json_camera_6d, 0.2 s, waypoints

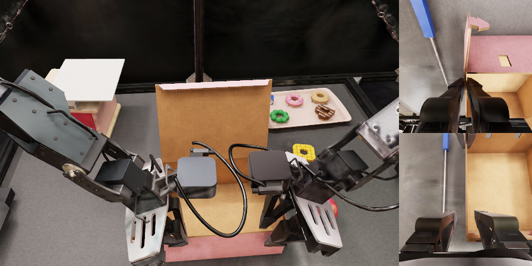R 107 156 505, -49 66 56, -7 -68 73, 25. L -26 161 498, 50 61 61, -7 -68 73, 2. Camera 530, 0 -73 -69
{"right": {"position": [0.107, 0.156, 0.505], "rotation": [-0.868, -0.319, -0.381, -0.074, -0.676, 0.734], "gripper": 0.025}, "left": {"position": [-0.026, 0.161, 0.498], "rotation": [-0.861, 0.411, 0.299, -0.068, -0.676, 0.733], "gripper": 0.002}}

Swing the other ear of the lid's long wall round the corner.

{"right": {"position": [0.107, 0.154, 0.505], "rotation": [-0.867, -0.322, -0.380, -0.071, -0.676, 0.734], "gripper": 0.022}, "left": {"position": [-0.026, 0.161, 0.498], "rotation": [-0.861, 0.410, 0.300, -0.066, -0.676, 0.734], "gripper": 0.000}}
